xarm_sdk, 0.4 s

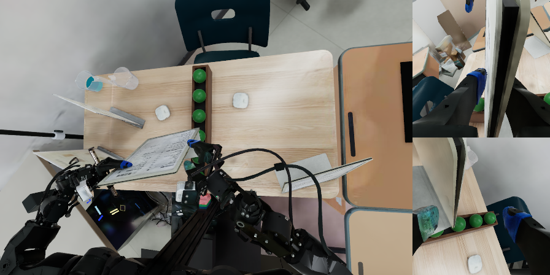R 284 -45 372, 57 75 -33, 75 -31 58, 66. L 243 128 363, 24 -97 -9, -88 -18 -43, 6. Camera 298 -203 850, 5 22 -97, 0 -97 -22
right.set_servo_cartesian([284.2, -45.5, 372.1, 119.8, -47.7, 119.4])
right.set_gripper_position(610)
left.set_servo_cartesian([242.6, 128.1, 363.0, -102.4, -63.9, -154.7])
left.set_gripper_position(52)

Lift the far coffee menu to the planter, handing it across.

right.set_servo_cartesian([307.4, -81.9, 321.7, 114.6, -50.3, 112.1])
right.set_gripper_position(618)
left.set_servo_cartesian([246.7, 132.8, 387.0, -93.6, -63.9, -153.1])
left.set_gripper_position(0)
